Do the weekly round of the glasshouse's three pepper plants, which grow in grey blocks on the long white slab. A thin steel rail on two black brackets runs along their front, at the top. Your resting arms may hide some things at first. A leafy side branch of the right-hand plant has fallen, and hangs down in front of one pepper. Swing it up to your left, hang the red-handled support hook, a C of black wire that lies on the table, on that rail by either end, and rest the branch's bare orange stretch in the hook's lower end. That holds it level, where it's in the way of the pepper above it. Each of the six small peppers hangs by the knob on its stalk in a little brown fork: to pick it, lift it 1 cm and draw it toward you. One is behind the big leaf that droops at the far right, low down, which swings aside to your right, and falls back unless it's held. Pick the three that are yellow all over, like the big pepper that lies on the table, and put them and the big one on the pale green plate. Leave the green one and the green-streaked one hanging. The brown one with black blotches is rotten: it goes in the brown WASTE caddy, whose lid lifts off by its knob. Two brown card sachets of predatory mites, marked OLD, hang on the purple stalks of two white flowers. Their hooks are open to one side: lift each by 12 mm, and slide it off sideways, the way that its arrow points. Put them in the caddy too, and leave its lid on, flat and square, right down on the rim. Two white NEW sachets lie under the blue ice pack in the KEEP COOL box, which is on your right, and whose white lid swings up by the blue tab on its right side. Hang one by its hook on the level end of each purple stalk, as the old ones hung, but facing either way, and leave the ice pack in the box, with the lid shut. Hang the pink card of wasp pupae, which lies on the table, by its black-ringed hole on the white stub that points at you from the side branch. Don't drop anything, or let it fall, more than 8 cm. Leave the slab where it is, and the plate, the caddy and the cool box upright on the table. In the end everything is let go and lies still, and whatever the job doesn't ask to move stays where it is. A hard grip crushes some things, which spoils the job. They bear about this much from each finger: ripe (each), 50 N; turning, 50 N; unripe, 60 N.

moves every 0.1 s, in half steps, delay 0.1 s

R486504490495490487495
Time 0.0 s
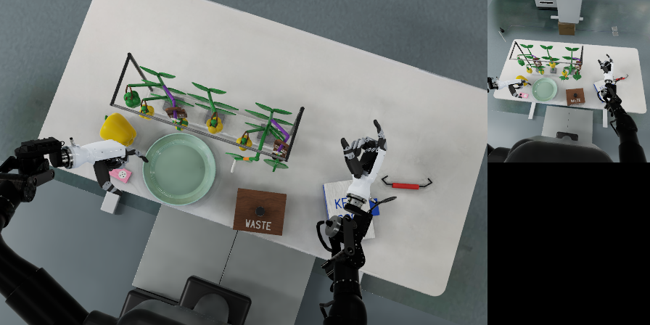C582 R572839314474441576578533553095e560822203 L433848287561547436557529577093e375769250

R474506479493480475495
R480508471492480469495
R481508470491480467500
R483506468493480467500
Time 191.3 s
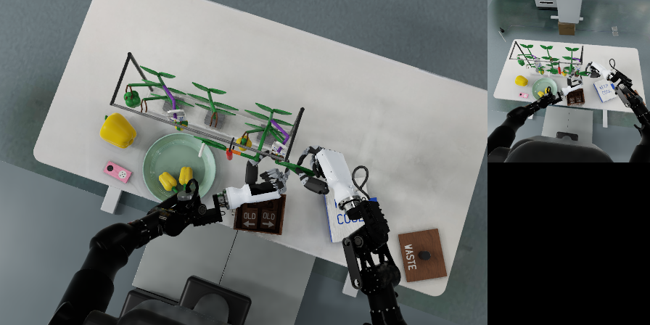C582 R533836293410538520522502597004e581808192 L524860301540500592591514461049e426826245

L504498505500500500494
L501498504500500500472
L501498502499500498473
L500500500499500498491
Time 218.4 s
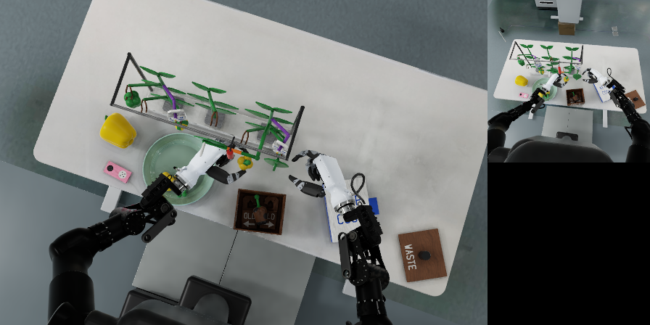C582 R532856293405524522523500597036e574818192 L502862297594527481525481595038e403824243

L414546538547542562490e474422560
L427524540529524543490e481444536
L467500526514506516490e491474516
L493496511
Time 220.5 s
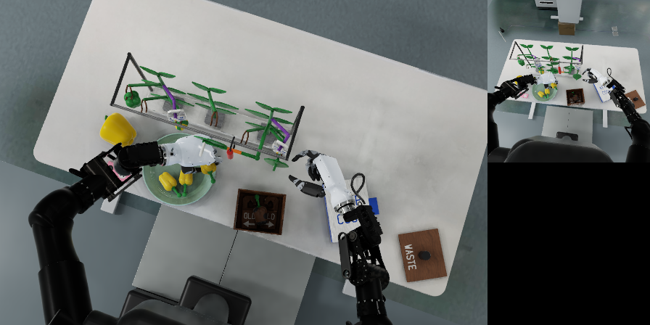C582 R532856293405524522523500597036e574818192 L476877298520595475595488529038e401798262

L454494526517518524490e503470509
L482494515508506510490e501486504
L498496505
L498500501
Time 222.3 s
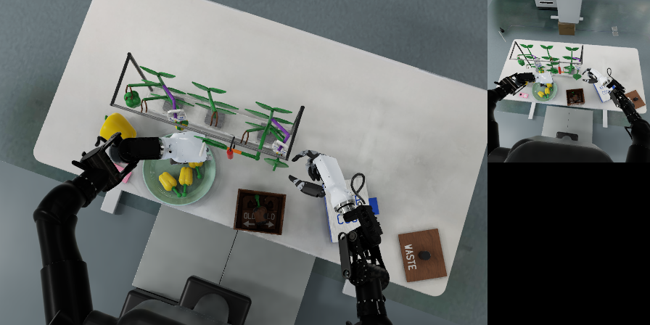C582 R532856293405524522523500597036e574818192 L469882302503599483599500517041e404796263

L500490500500500500540
L500476500500500500540
L499468504500500500528
L499466504500500500514
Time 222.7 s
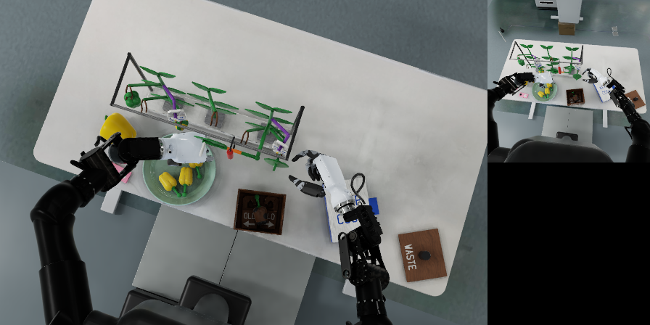C582 R532856293405524522523500597036e574818192 L469879301503598483599500516080e403794264

L501470504501500497507e496470506
L502482506e499478504
L503488508
L503494503
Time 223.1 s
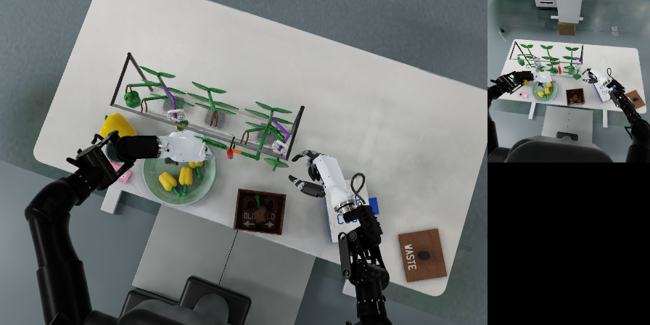C582 R532856293405524522523500597036e574818192 L468876301503598483599500516087e402790264

L501496504
L501498504
hold
hold
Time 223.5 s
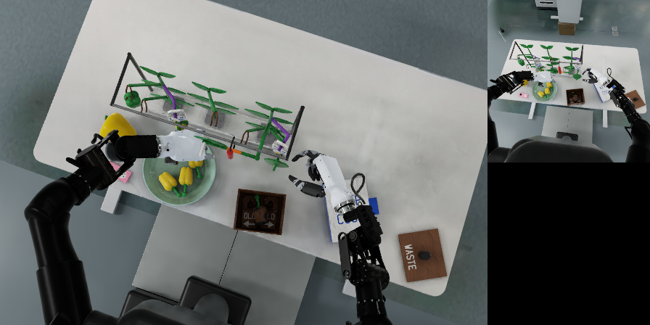C582 R532856293405524522523500597036e574818192 L468875302503599483599500516087e401790264

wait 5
L491498492495494498500e486500496
L468496475484480491500e454500482
L435494457472466486500e416498465
L408486447468458486500e393492448
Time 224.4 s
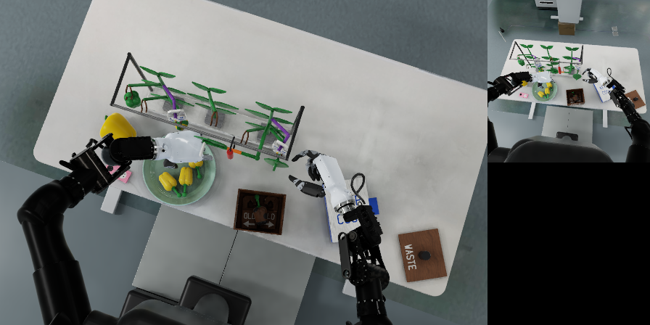C582 R532856293405524522523500597036e574818192 L467873299512596476597495525087e396789262

L402476449470458487500e394480437
L410476455476464491500e412474439
L437484469485478499500e445478457
L465496484494490502500e476490481
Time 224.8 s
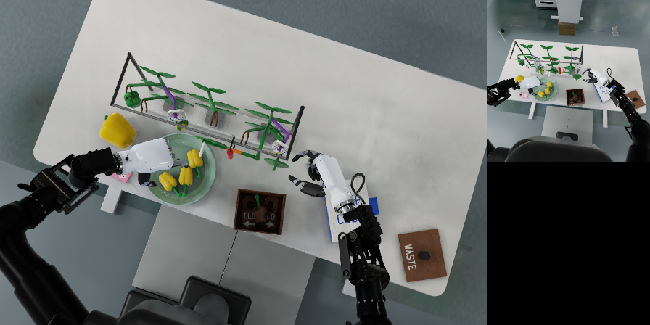C582 R532856293405524522523500597036e574818192 L452867290529589464586492550087e379787252

L488502496
L496502499
hold
hold
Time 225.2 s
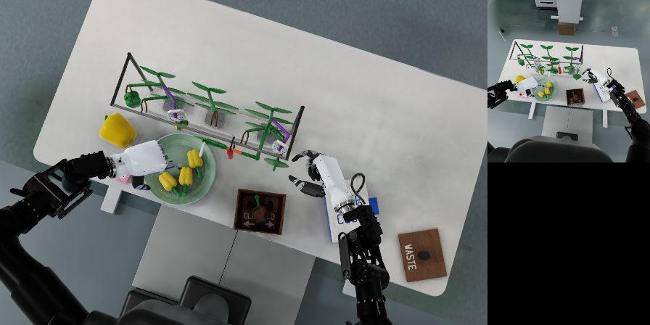C582 R532856293405524522523500597036e574818192 L449867289529588464585493552087e376785250

L484504520502494506500e497500499
L444510572513478519500e493500492
L391510626526460533500e487498486
L351500644531452540500e482494483
L346488625527454537500e483494482
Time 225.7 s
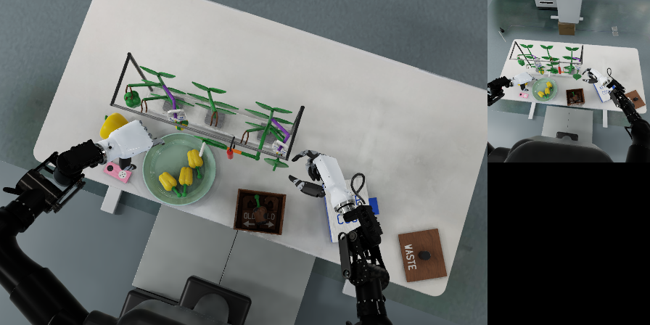C582 R532856293405524522523500597036e574818192 L435867308520596481574498568088e374785248

L389488578519468525500e487496487
L450498526506486511500e494498494
L488502502
hold
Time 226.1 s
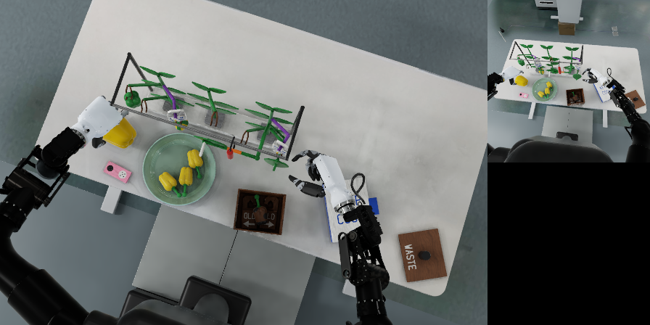C582 R532856293405524522523500597036e574818192 L417865322508600495560499580088e373785246

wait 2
L497512499501502502500
L498524501500504500500
L499534498500506500500
L499534498500506500500
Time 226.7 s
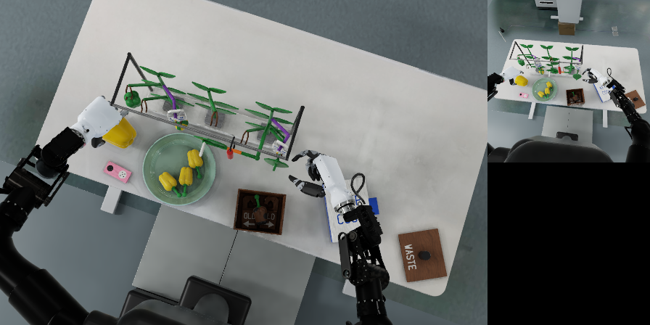C582 R532856293405524522523500597037e574818192 L416868322507600496561499579088e373786247

L501534497498506501500
L501528497
L503522497
L503520497
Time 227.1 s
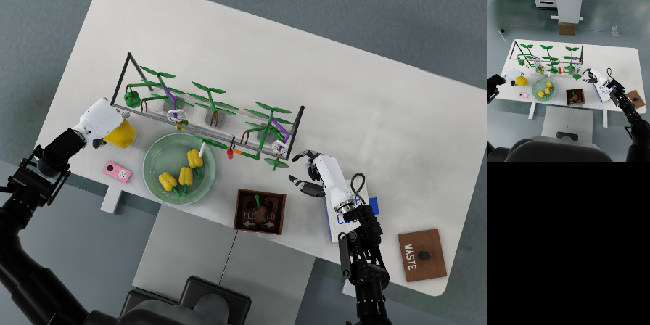C582 R532856293405524522523500597037e574818192 L416873322507600495563499578088e375790248

L503516497
L503510497
L501508497500502500467
L501508496498502501467
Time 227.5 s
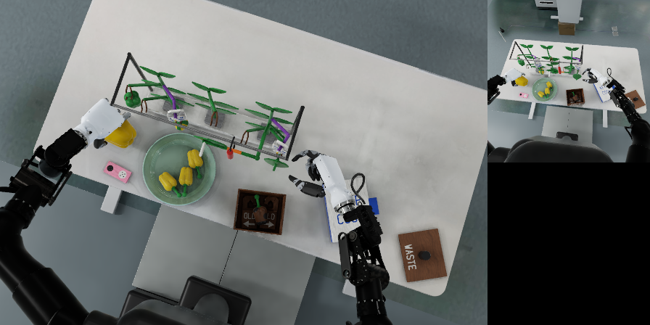C582 R532856293405524522523500597037e574818192 L416875323507600496563499577081e376791248

L500508494498502501486
L500506494498502501490
L500506494498502501490
L500506494498502501490
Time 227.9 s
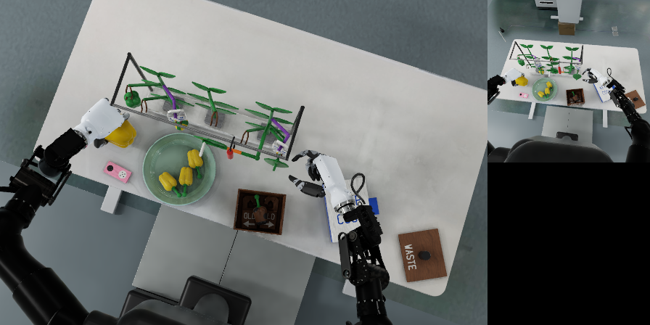C582 R532856293405524522523500597037e574818192 L416875323508600496564498577072e376791248

L501494496
L501482496
L499472498
L500468506
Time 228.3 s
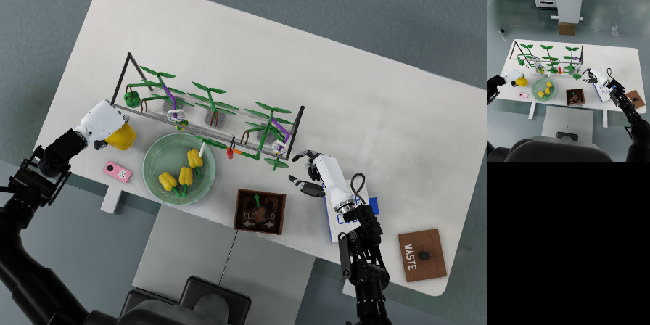C582 R532856293405524522523500597037e574818192 L416874321507600493565501576072e375790248

L499464511
L501460510
L502458512
L501468510
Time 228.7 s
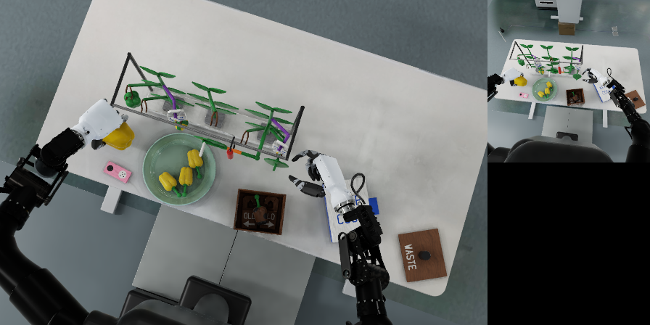C582 R532856293405524522523500597037e574818192 L416869321506600493565501576072e374787247

L501478510
L501486510
L501488510
L501488510
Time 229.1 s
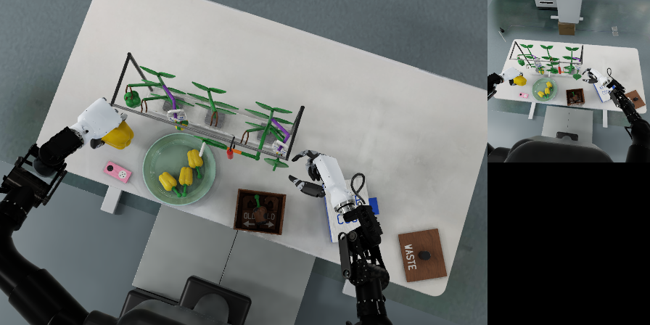C582 R532856293405524522523500597037e574818192 L416867321506600493565501576072e373786247

L503488509
L501490508
L499494504
hold
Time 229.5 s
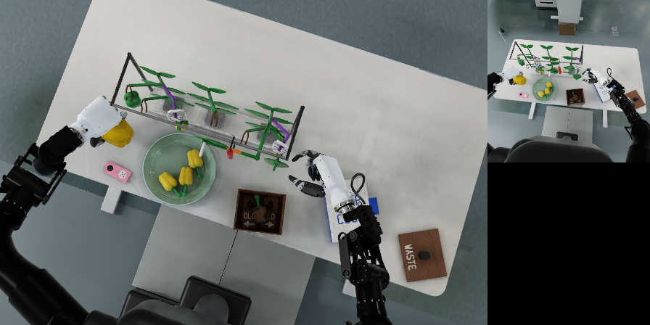C582 R532856293405524522523500597037e574818192 L416866322507600494565500576072e373785247

hold
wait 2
L510498492499498503490
L518496483
L523494480498498501490
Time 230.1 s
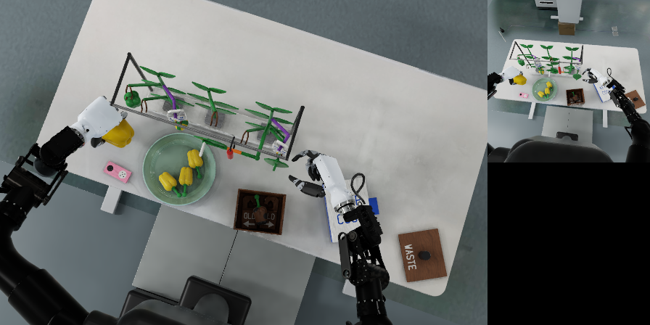C582 R532856293405524522523500597037e574818192 L417866321506600494564500577072e373785247

L518496479499496503490
L518496479499496503490
L518496477
L518496479499496503490
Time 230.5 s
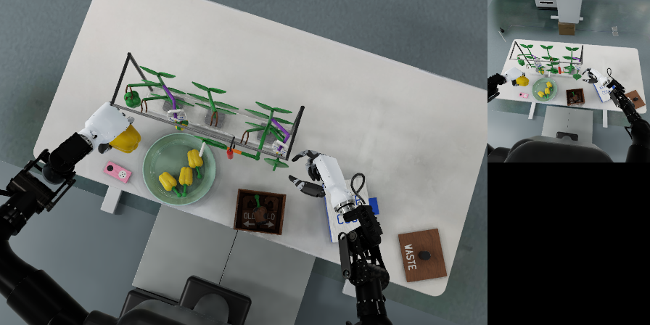C582 R532856293405524522523500597037e574818192 L422864317506600494562501578072e372783246

L518498479497496503490
L522498478497496503490
L521496480
L523496480496498501490
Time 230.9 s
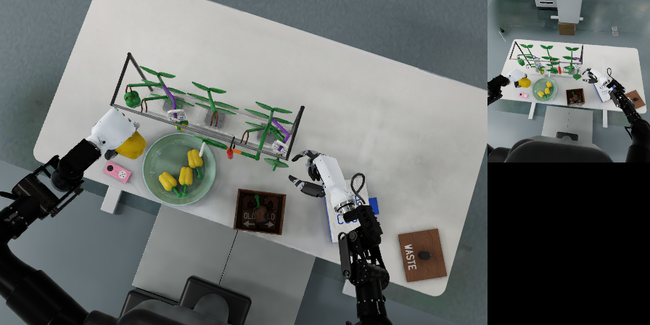C582 R532856293405524522523500597037e574818192 L426864313504600492559504580072e371782245

L521496480
L524496483498496501490
L526500485
L529500486500496500490
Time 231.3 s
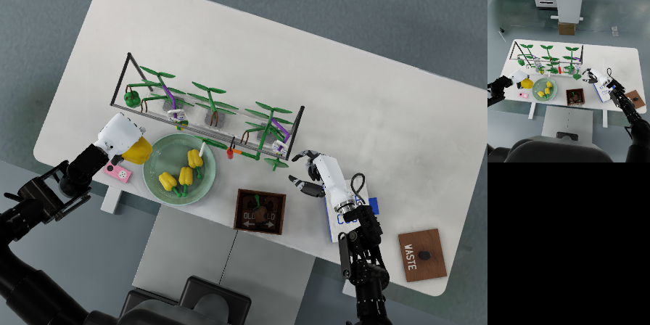C582 R532856293405524522523500597037e574818192 L430863309503600491557506582072e372783246

L531500485
L532504489499496498490
L532506493501494497490
L532506493501494497490
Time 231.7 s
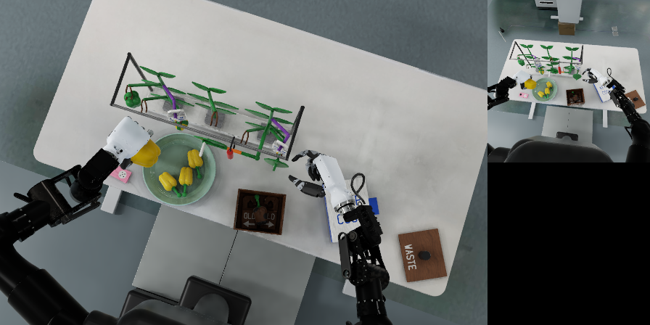C582 R532856293405524522523500597037e574818192 L435863308504600492553505584072e373785247

L530506490499496498490
L528506490500496500490
L525506493502496499490
L521504495
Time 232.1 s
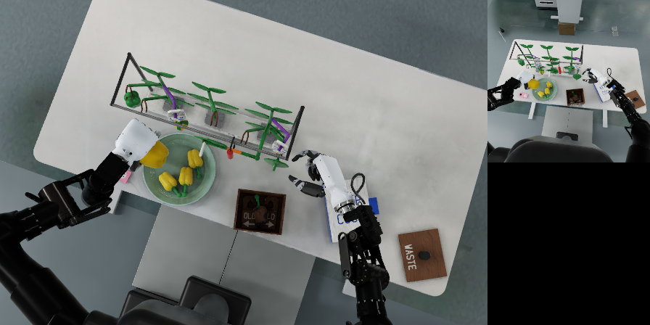C582 R532856293405524522523500597037e574818192 L440864307505600493550504587072e375787249

L518504496499498498490
L518506496499496498490
L518504496
L517504494502498499490
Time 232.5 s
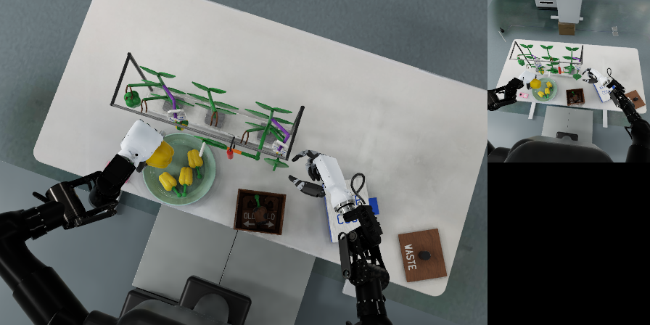C582 R532856293405524522523500597037e574818192 L443864306507600494548503588072e377790250

L516504497
L515504495500498500490
L511504496500498500490
L512502498501498497490
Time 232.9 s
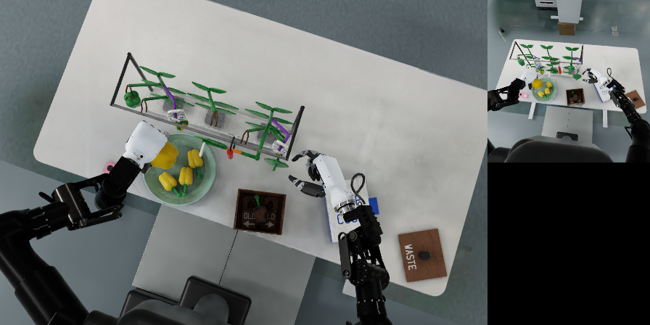C582 R532856293405524522523500597037e574818192 L446865306507600495546502589072e378791251

L512502498
L511504496
L511504496500498500490e506520498
L509504497e505522496
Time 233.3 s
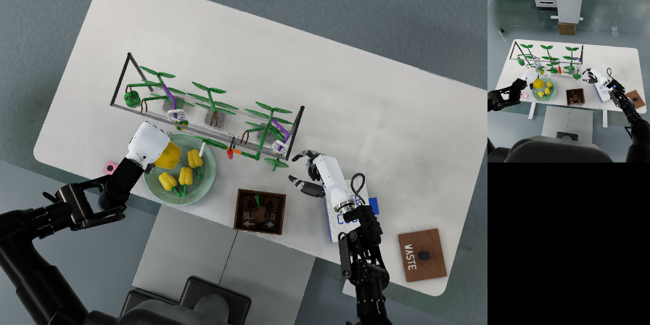C582 R532856293405524522523500597037e574818192 L448864306508600496545500589072e379793251

L508512491
L508508493498498501490
L508502497
L509504497500498500490
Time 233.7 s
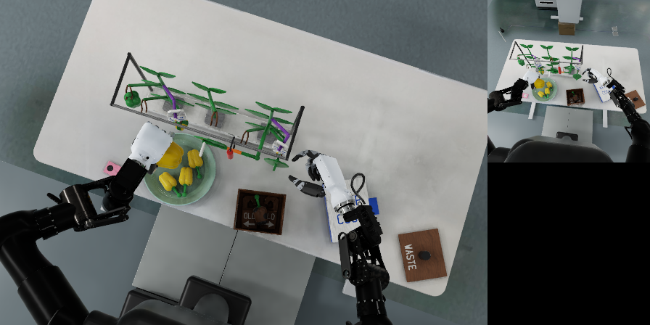C582 R532856293405524522523500597037e574818192 L449865306508600496543500590072e380795251

L509504497
L509502497
L506502498e502514495
Le500512494
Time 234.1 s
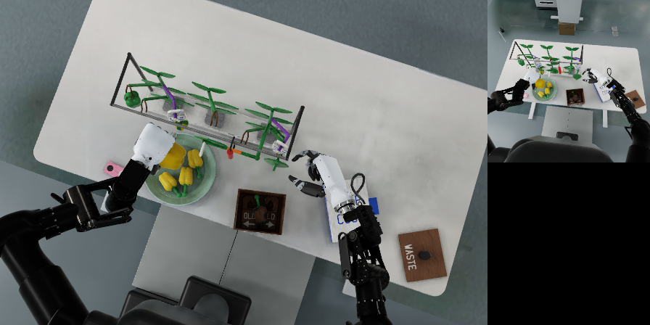C582 R532856293405524522523500597037e574818192 L451865306508600496542500591072e381797251

L499508492
L498506494
L499504496
hold
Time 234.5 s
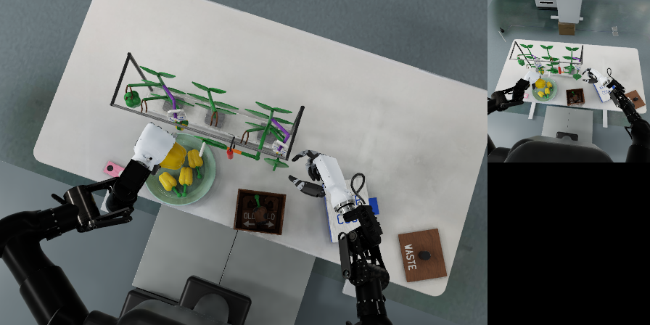C582 R532856293405524522523500597037e574818192 L451865306508600496542500591072e381798251

hold
L500512500
L500524500
L501526497
L501524497
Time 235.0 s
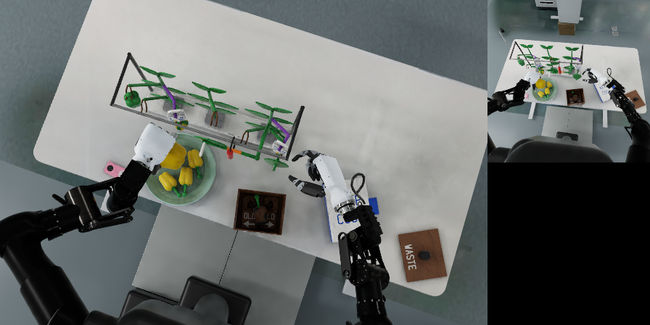C582 R532856293405524522523500597037e574818192 L451868306508600496542500591072e382799250

L502524499
L499524498e504526488
L501514497e502524487
L499518492
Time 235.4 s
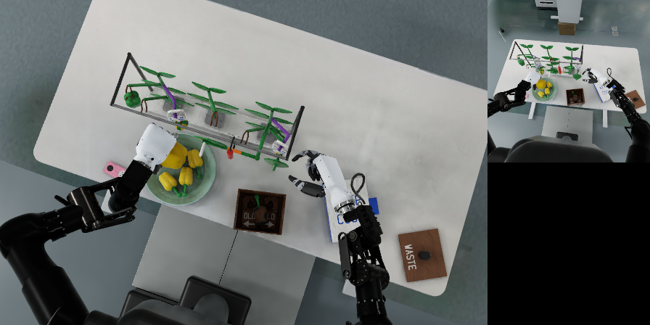C582 R532856293405524522523500597037e574818192 L451871307508600497542499591072e383802250

L500516494
L499516492498500501516
L496514489498500501516
L496514489496500501507
